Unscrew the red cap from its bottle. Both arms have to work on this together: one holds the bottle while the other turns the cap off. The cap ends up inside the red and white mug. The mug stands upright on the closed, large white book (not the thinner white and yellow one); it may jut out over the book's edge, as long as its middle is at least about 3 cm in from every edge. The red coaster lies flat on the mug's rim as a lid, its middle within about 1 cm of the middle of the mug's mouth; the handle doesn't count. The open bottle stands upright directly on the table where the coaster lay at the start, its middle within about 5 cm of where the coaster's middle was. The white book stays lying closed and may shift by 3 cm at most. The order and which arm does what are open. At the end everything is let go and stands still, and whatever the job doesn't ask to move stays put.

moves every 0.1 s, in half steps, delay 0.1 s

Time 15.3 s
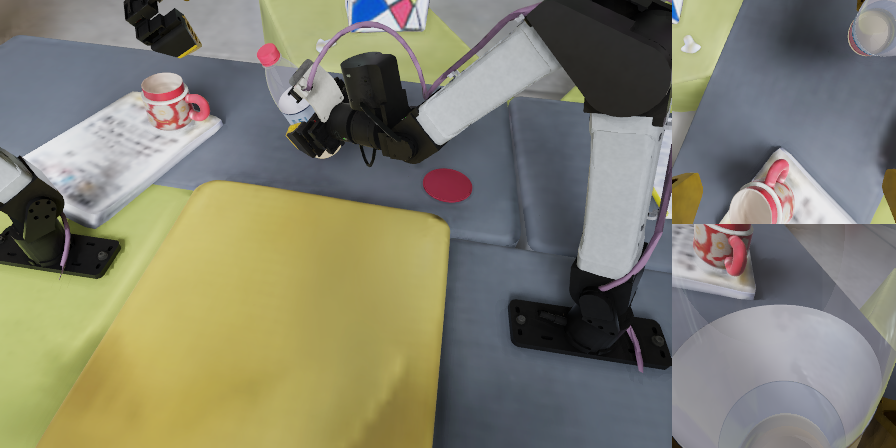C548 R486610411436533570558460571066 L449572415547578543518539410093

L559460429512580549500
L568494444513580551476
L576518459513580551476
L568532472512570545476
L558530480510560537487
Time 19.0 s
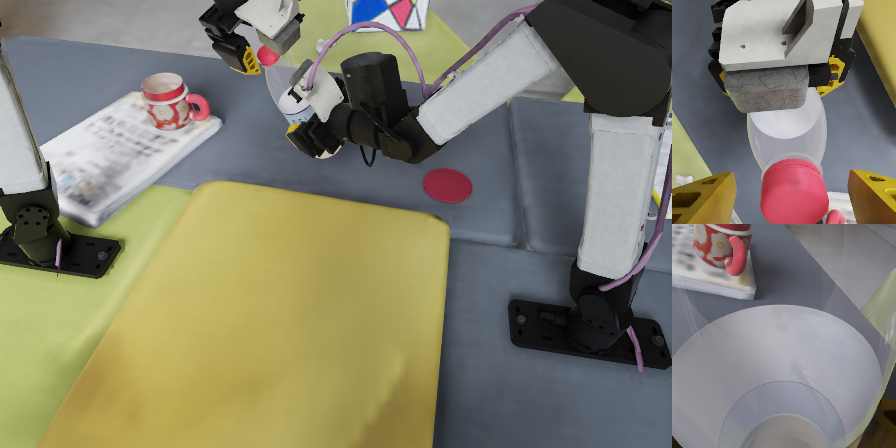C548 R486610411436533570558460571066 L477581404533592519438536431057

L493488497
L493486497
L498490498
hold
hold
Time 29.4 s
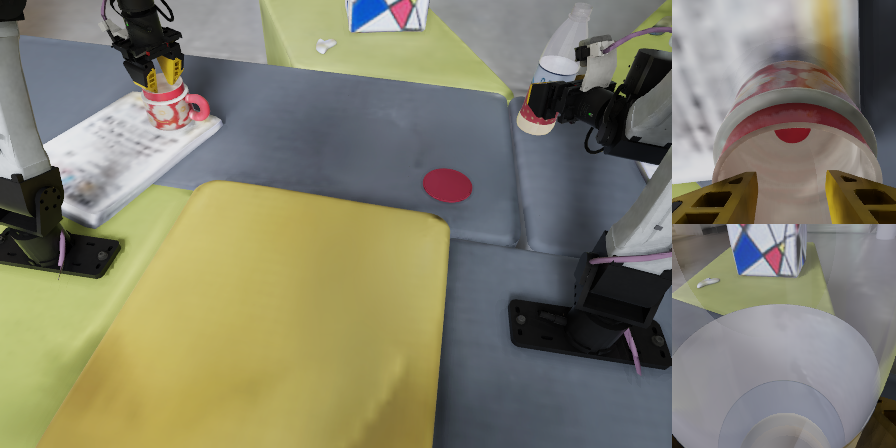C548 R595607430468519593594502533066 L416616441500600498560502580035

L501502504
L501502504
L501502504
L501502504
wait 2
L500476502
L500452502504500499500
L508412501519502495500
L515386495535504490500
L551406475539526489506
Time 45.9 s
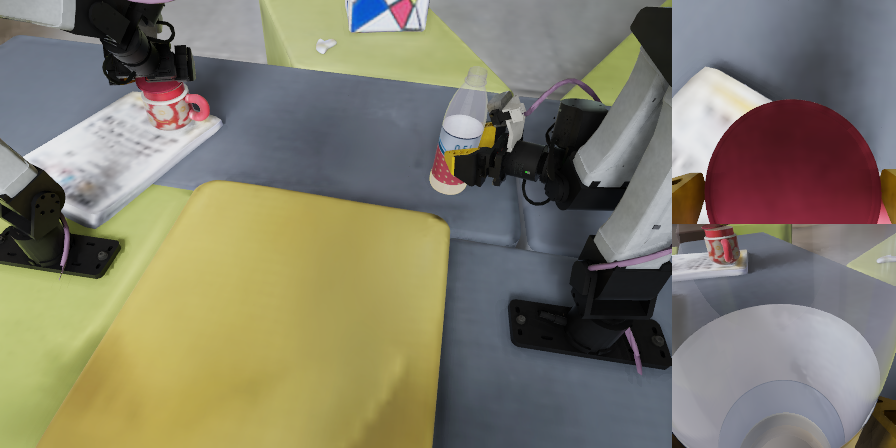C548 R550619401420518557558501582066 L416611442490572568599501513089

L503510495
L501510496
L501510496
L501508496
L501508496
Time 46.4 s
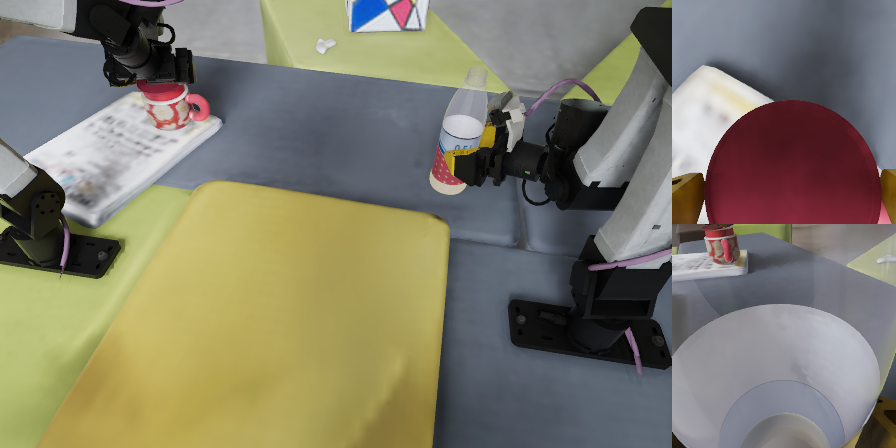C548 R550619401420518557558501582066 L416611442490572568599502512089

L501508496
L499506496
L499506496
L499506496
L499504496
L497504496
L498504498
L498502498
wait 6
R500502500500500500529 L500502498500500500514
R500502500500500500529 L500502498500500500505
R500500500500500500517
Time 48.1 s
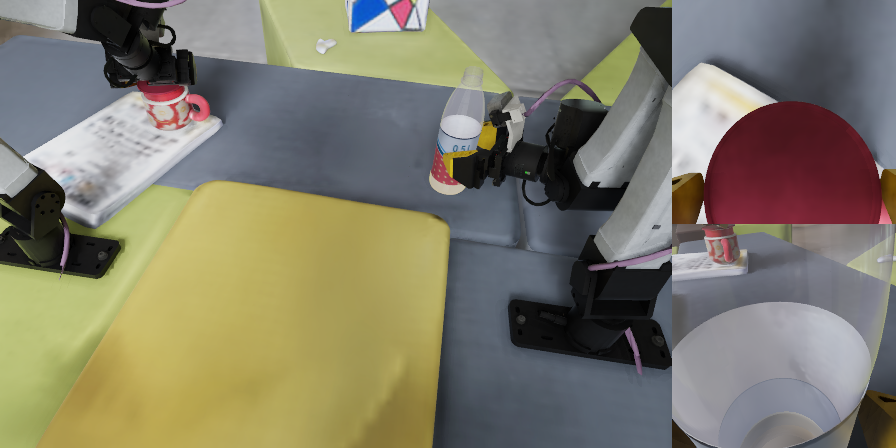C548 R550619401420519556558502582086 L416613442491574567599502512091

L501488504
R500496502 L502476512510498496500
R500496502 L502476514510498496500
R509488494 L502454514510498496500
R520480486 L502430512510498496500
R536462476 L502408510510498496500
R543452464 L499400504508498497500
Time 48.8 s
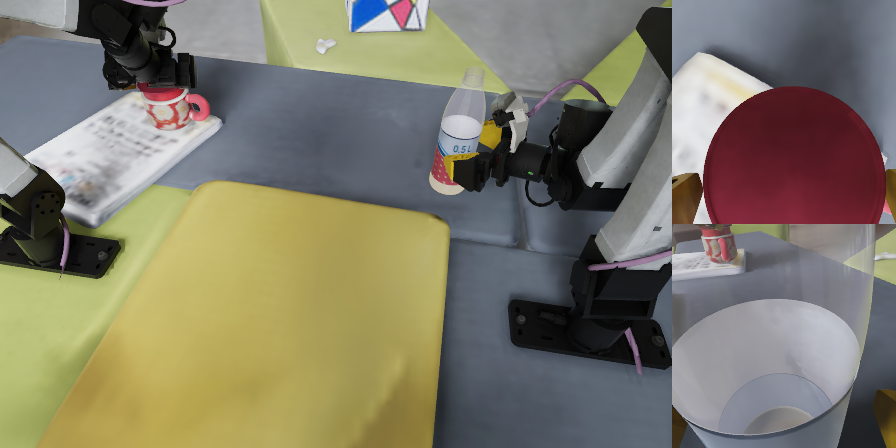C548 R553617401421518559560501580094 L416609442491575566599502511093

R541430457493494495500 L491408485
R536420449482492489500 L485420468
R521438458478490490500 L485450468
R510470464473490494500 L486472478
R502508465467492499500 L492488489
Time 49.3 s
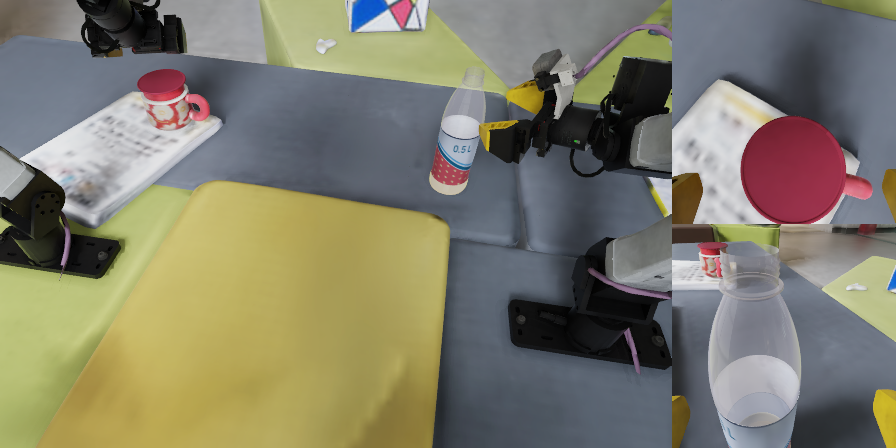C548 R562599398423520561561490579094 L415596440492573568599500511093

R499516468472492503500 L495492495
R500496476484494503500 L498488500
R502474486494494501500 L500486502
R502464488 L501486504
R498468490 L500492502
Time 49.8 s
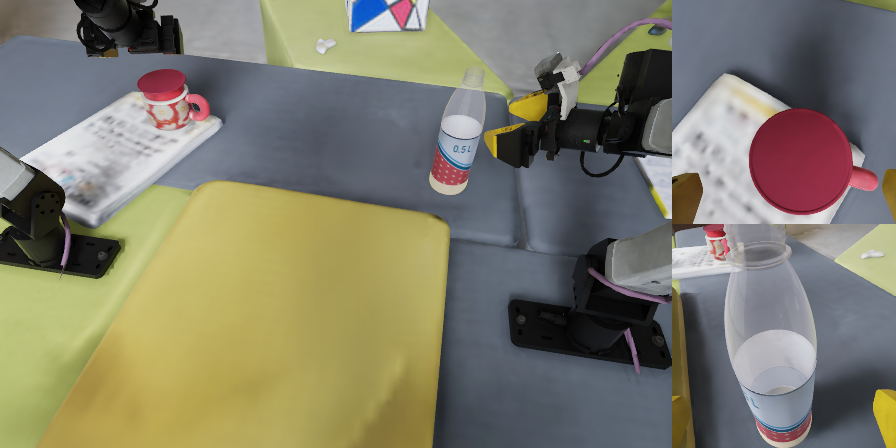C548 R563601394423529557560501580094 L414596439491574566599501512093

R498476490 L500496502
R496480490
R497478494
R497476496504496501500
R497476496504496501500
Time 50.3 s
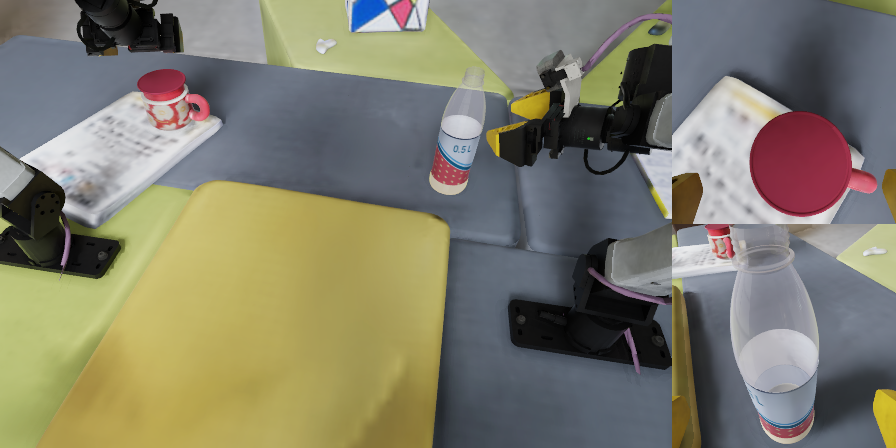C548 R563601393423530556559503581094 L414595439490574567599502513093

R498478498504496501500
R497488496
R498496498
hold
hold
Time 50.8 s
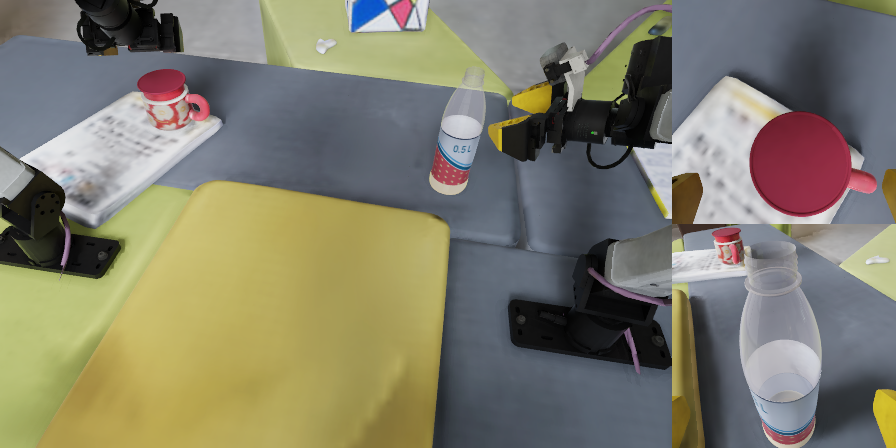C548 R563598393422529555558502582094 L414595439490574567599502513093

hold
hold
hold
hold
hold
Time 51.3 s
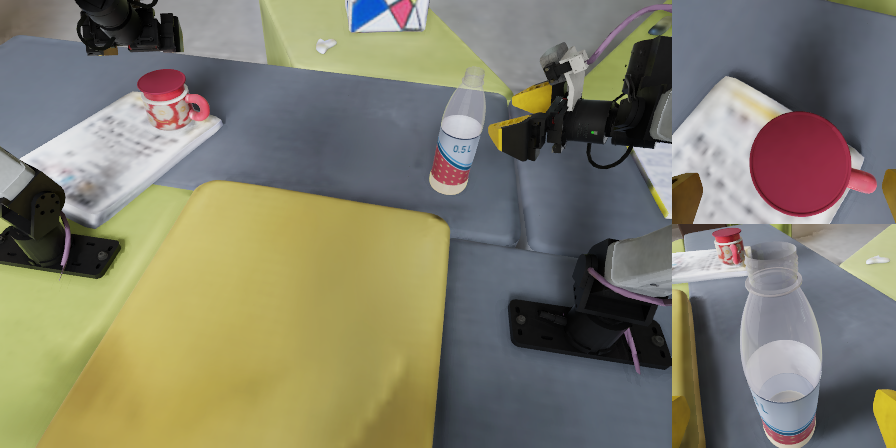C548 R562598393421529555558502582094 L414595439490574567599501513093

hold
hold
hold
hold
hold
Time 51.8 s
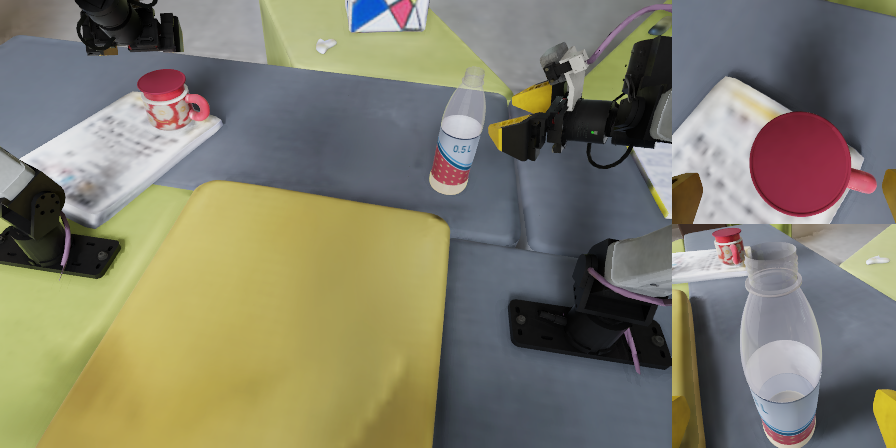C548 R563598393421529555558502582094 L414595439491574567599501513093

hold
hold
hold
hold
hold
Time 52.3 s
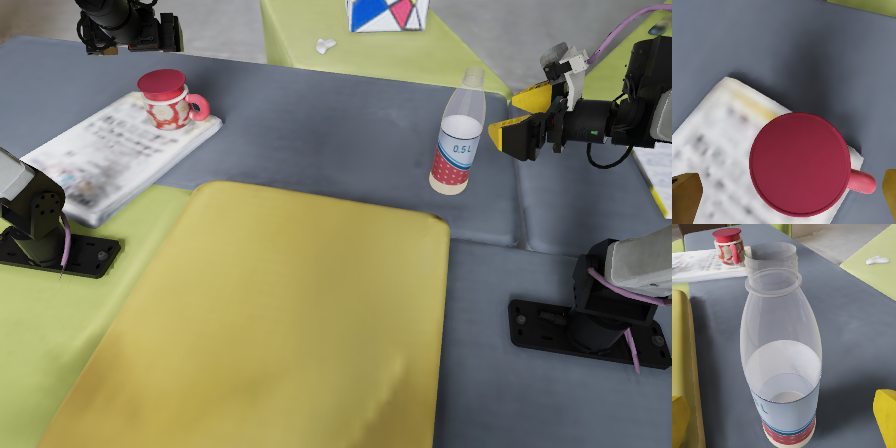C548 R563598393421529555558502582094 L414595439491574567599501513093

done
